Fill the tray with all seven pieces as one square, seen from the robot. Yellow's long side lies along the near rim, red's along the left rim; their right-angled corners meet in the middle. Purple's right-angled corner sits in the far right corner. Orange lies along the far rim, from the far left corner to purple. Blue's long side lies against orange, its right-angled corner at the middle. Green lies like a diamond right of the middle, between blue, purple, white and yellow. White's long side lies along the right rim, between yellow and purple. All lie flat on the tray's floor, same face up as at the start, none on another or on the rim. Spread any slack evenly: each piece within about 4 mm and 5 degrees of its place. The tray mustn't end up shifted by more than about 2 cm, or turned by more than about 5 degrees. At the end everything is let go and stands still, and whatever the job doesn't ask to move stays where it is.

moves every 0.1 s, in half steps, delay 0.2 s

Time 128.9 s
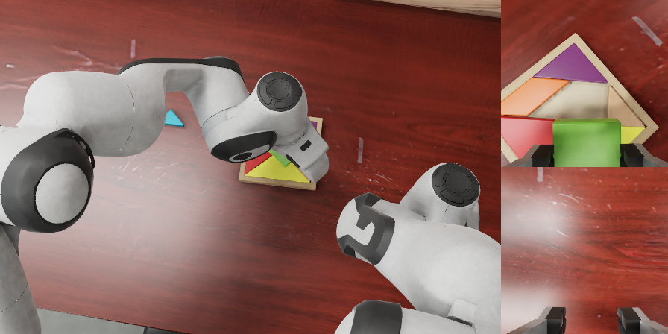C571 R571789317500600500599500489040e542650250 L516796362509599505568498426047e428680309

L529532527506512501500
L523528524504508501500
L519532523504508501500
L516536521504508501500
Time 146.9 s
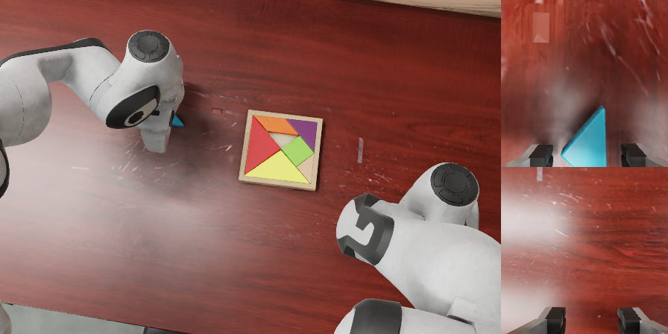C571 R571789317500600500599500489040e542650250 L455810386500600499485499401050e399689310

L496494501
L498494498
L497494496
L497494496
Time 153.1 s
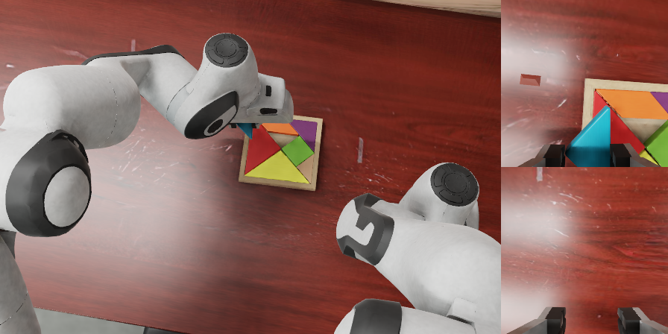C571 R571789317500600500599500489040e542650250 L496796375509600499600491498032e427676307

L542500498502446500500
L543500500502446500500
L541502501502446500500
L539502501502446498500
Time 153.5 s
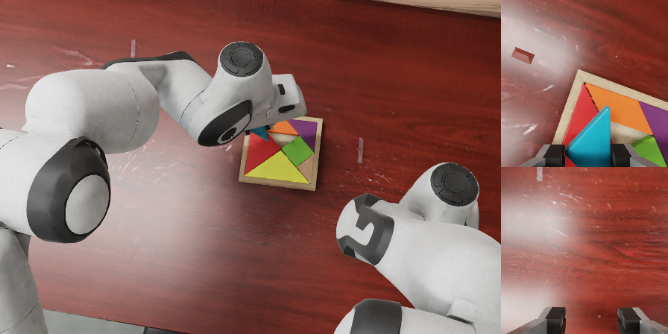C571 R571789317500600500599500489040e542650250 L503797373510600501596490525032e433676306

L537502503504446497500
L535504504504448499500
L533504504504448499500
L533504504502448500500
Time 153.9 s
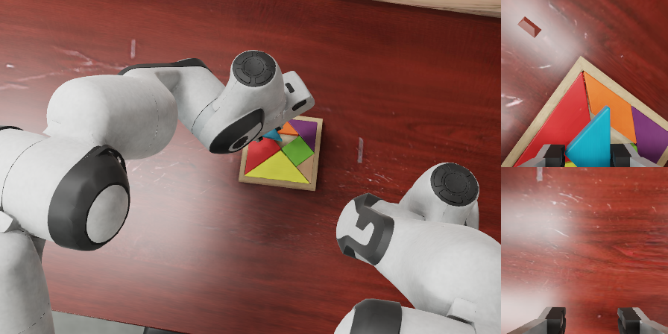C571 R571789317500600500599500489040e542650250 L508798372510599504585489551032e439676305

L531506504504446499500
L530506507504446499500e559502479
L526508507504446499500
L523508506504448499500
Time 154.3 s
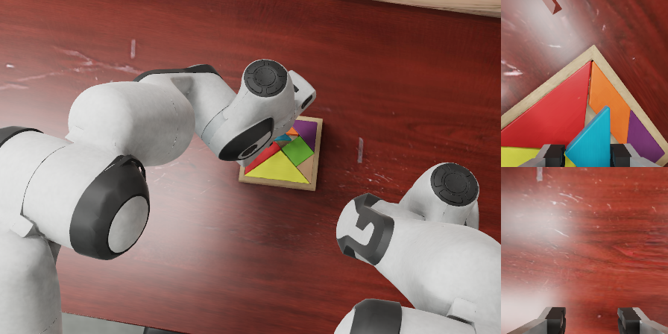C571 R571789317500600500599500489040e542650250 L512799371509599508568488572032e444676303

L520508507504448499500
L518508509504448499500
L514508510504448499500
L512506510504448501500
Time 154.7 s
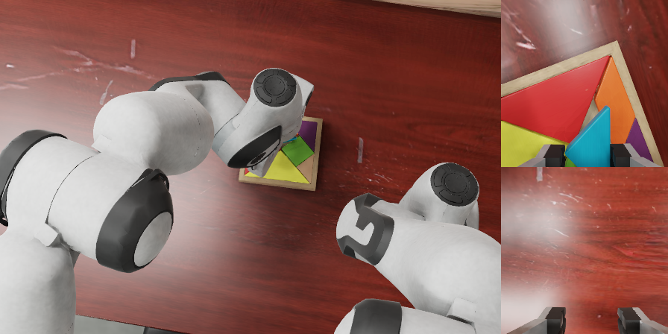C571 R571789317500600500599500489040e542650250 L514801370507599511545487588032e451676301

L512506510504456501500
L514506510504464501500
L514502510504478499500
L514502510502488500500
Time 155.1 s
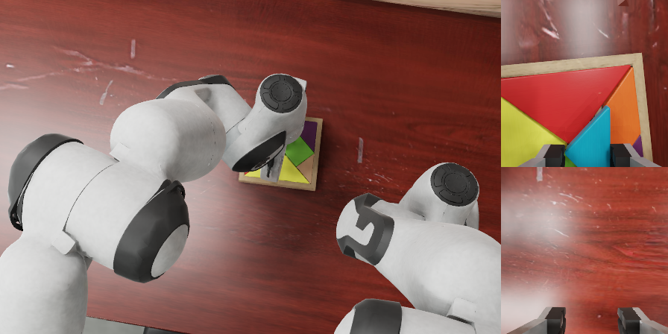C571 R571789317500600500599500489040e542650250 L514803370503599513521486597032e455676299

L512500510
L512500510
L512500510
L512500510
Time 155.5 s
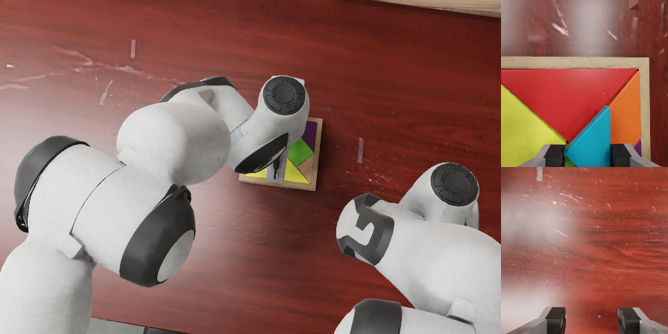C571 R571789317500600500599500489040e542650250 L514803370503599514514486598032e457676298

L512502508
L509504504
L507508503
L502508502
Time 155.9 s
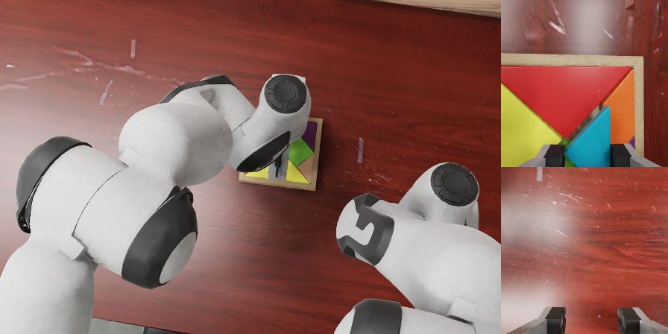C571 R571789317500600500599500489040e542650250 L515802371503599515513485598032e458677297

L498508502
L496506503
L498504502
hold
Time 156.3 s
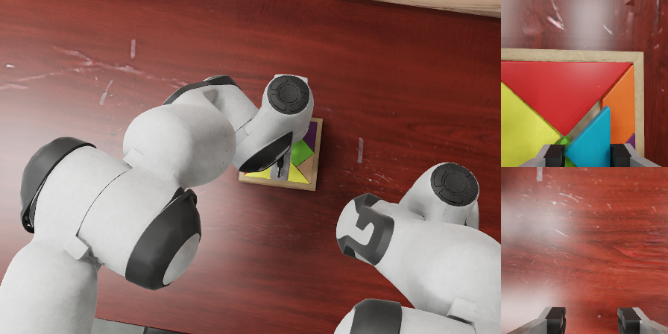C571 R571789317500600500599500489040e542650250 L516803371503599515513485598032e458677297

hold
hold
hold
hold
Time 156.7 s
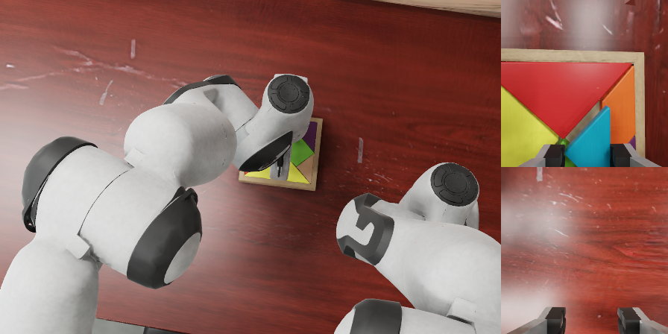C571 R571789317500600500599500489040e542650250 L516803372502599515513485598032e459678298

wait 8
L500500498500498498500
L498502498
L498504500500496498500
L500506500
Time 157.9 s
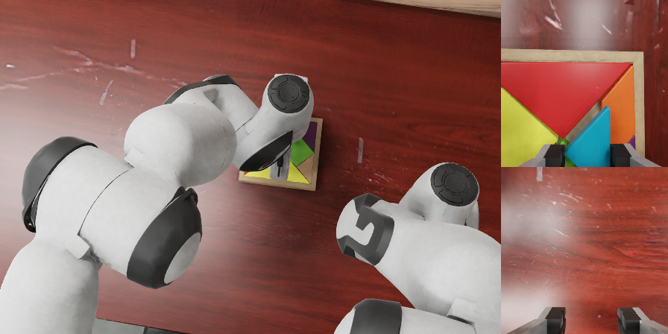C571 R571789317500600500599500489040e542650250 L516803372502599515514485598032e459678298

L500510502
L502512502
L502514502
L503516504
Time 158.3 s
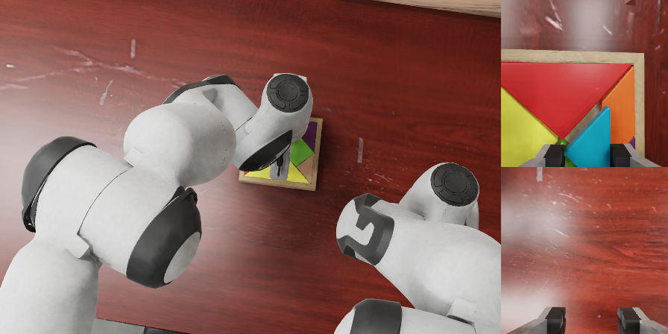C571 R571789317500600500599500489040e542650250 L515803372502599514513485598032e458678298

L505514503
L505514505
L505512505
L505510507
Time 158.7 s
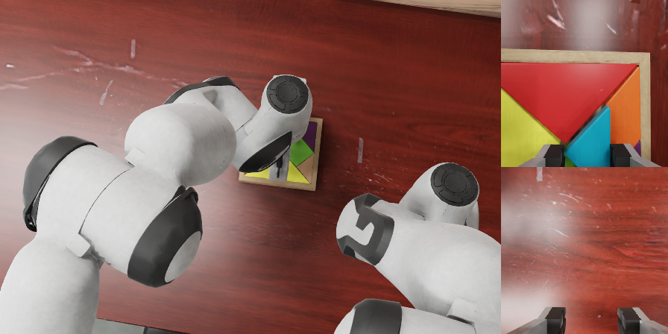C571 R571789317500600500599500489040e542650250 L515805371502599514513486598032e459678298

L505510507
L505508507
L505508507
L505508507
L505506507
L505506505
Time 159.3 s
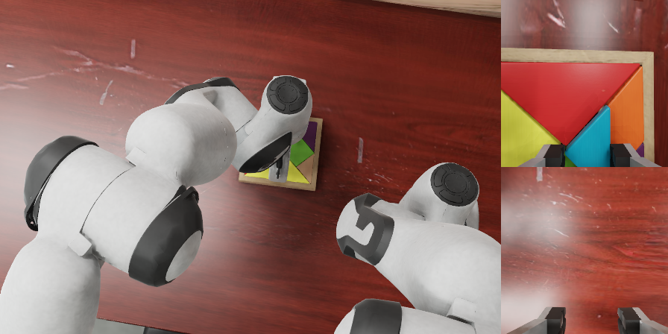C571 R571789317500600500599500489040e542650250 L515805371502599514513486598032e459679298

L503504504
hold
hold
hold
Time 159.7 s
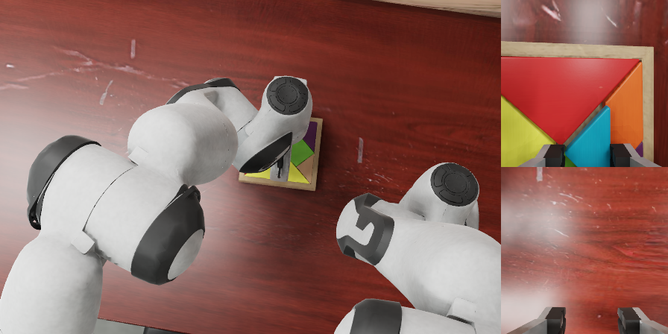C571 R571789317500600500599500489040e542650250 L516806372503599514513485598032e459680299

hold
hold
hold
hold
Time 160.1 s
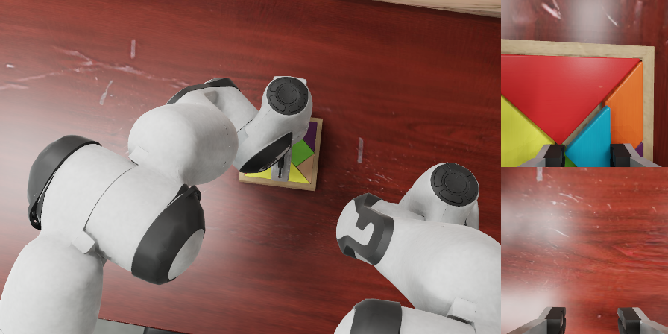C571 R571789317500600500599500489040e542650250 L516806372503599514512485598032e459680299

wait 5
L499498496
L499498494
L499498492
L499498492
L498498490
L498498490
L498498490
L498498490
L496498491
L496498491
L495496493
L495496493
L495496495
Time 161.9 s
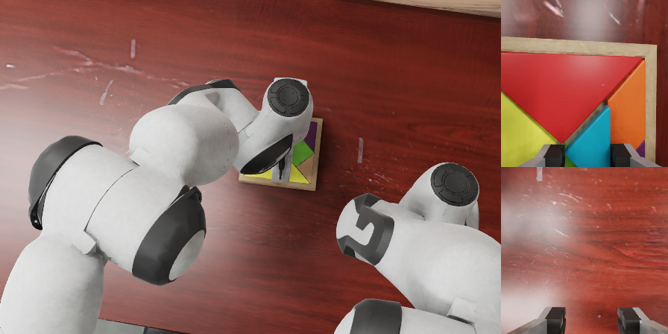C571 R571789317500600500599500489040e542650250 L516807372503599515512485598032e460680299

L497496496
hold
hold
hold
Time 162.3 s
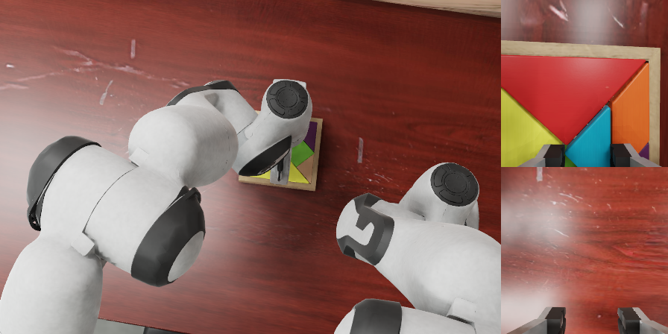C571 R571789317500600500599500489040e542650250 L516806371503599515512485598032e459679299

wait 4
L500502502
L500504502
L501504504
L501504504
L501504504
L501504504
L500504502
L502504502
L502504502
L502504502
L502504502
L502504502
L502504502
L502504502
L502504502
L503502504
L503502504
L503502504
hold
hold
hold
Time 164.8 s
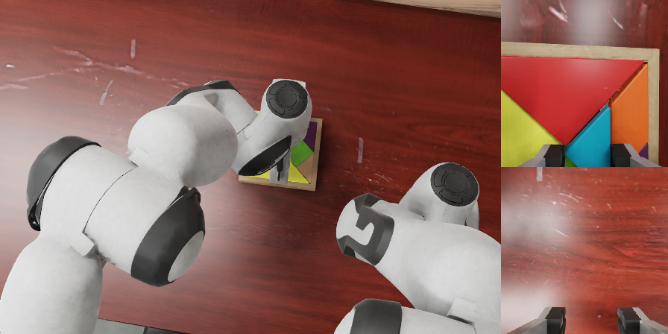C571 R571789317500600500599500489040e542650250 L515807371503599515512485598032e459679299

hold
hold
hold
hold
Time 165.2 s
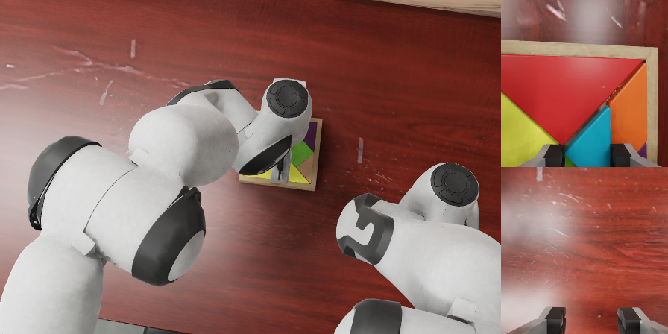C571 R571789317500600500599500489040e542650250 L516807371503599515512485598032e459680299

L498498498
hold
hold
L497498496
L497498496
L497498496
L497498496
L497498496
L497498496
L497498496
L497498496
L497498496
L497498496
L497498496
L497498496
L497498496
L497498496
L497498496
L497498496
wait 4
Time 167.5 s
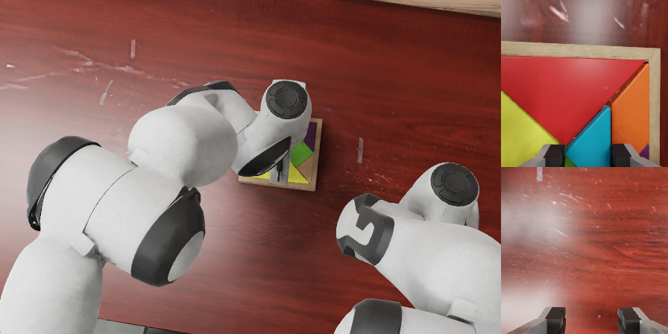C571 R571789317500600500599500489040e542650250 L515807371503599515512485598032e459679298

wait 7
L500500502500500500514
L500500502500500500510
L500500502500500500507
hold
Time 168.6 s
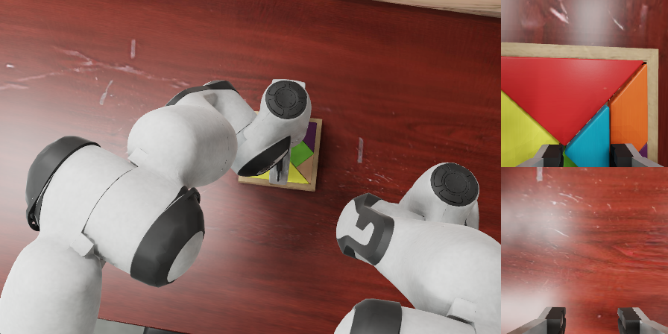C571 R571789317500600500599500489040e542650250 L515806371503599515512485598040e459679298

hold
hold
hold
hold
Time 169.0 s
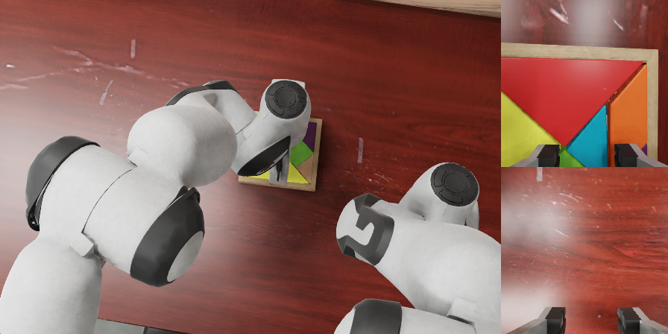C571 R571789317500600500599500489040e542650250 L515806371503599515512485598040e459679298

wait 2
L502486500
L502472500496500501500
L504446497492500501500
L503426495487500505500
L506412491485500505500
L510406490482500503500
L517416485480500502500
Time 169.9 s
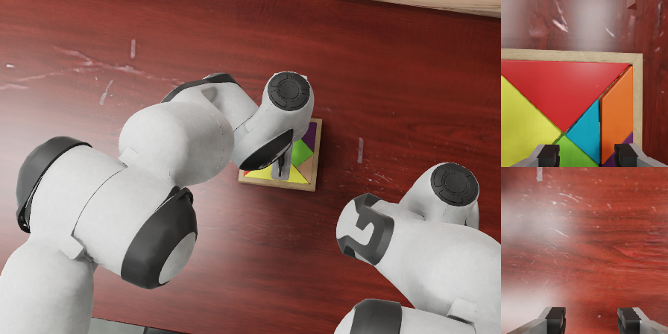C571 R571789317500600500599500489040e542650250 L516800371502599513512487598040e457676297

L523430480480502502500
L527454479482502499500
L531472478484502499500
L523490483486500499500
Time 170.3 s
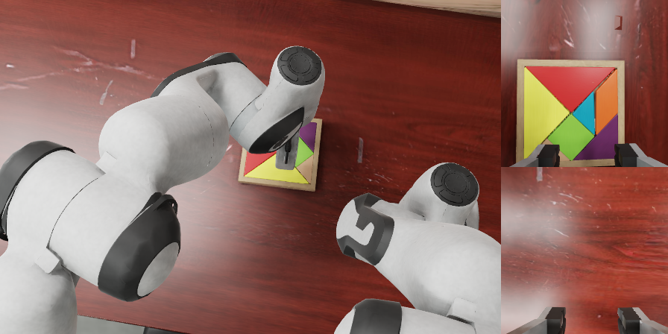C571 R571789317500600500599500489040e542650250 L517786370499600507512493599040e454670293

L516500489487500498500
L509504492489500498500
L507506495491500498500
L507506495491500498500
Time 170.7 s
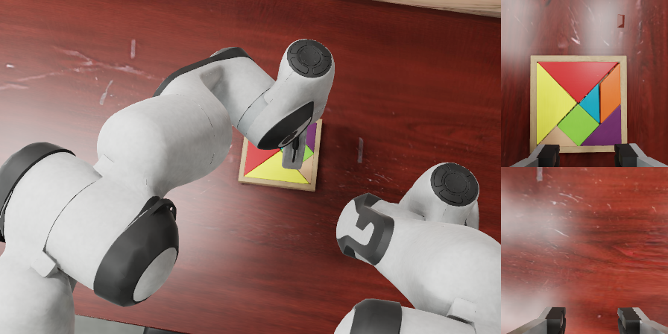C571 R571789317500600500599500489040e542650250 L520783368499600504512497599040e454669292

L509506494491500498500
L507504497493500497500
L508504501
L507506503
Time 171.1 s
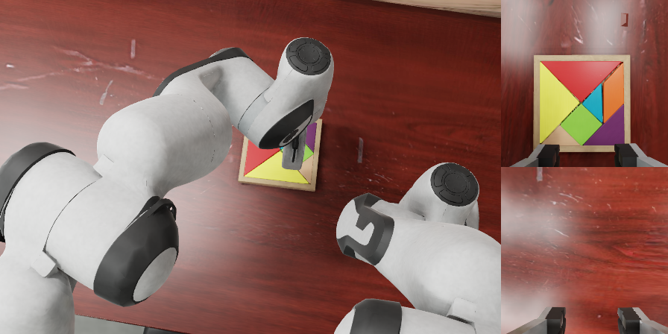C571 R571789317500600500599500489040e542650250 L520783367499600501512499599040e454669292

L505506503
L504506501
L502504502
hold
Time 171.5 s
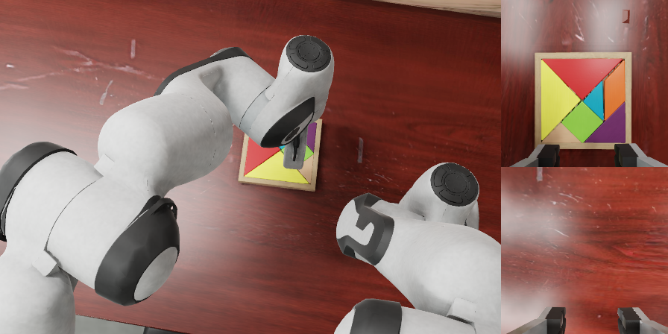C571 R571789317500600500599500489040e542650250 L520784367500600500512500599040e454669292

hold
hold
hold
hold
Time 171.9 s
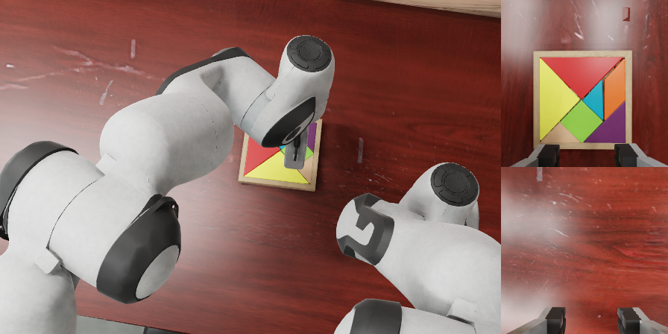C571 R571789317500600500599500489040e542650250 L521784368500600500512500599040e454670293

hold
hold
hold
hold
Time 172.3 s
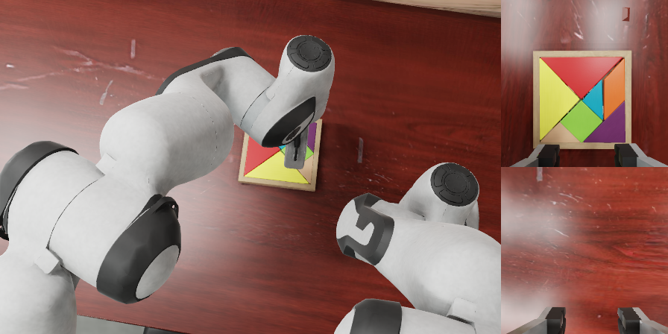C571 R571789317500600500599500489040e542650250 L521784368500600500512500599040e454670293

hold
hold
hold
hold
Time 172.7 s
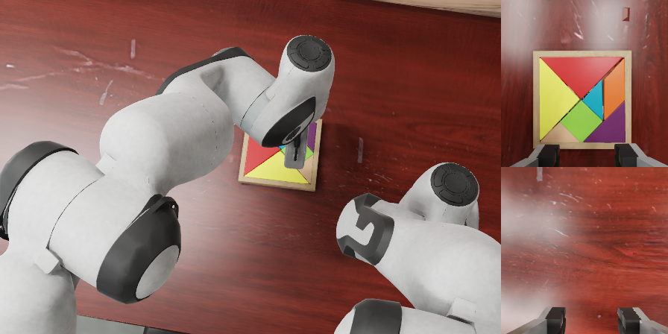C571 R571789317500600500599500489040e542650250 L521784368500600500512500599040e454670293

hold
hold
hold
hold
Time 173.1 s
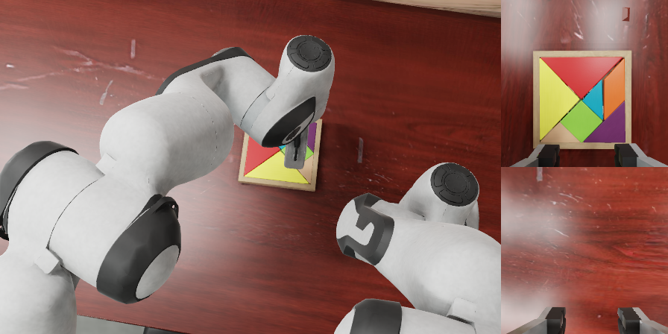C571 R571789317500600500599500489040e542650250 L521784368500600500512500599040e454670293

done
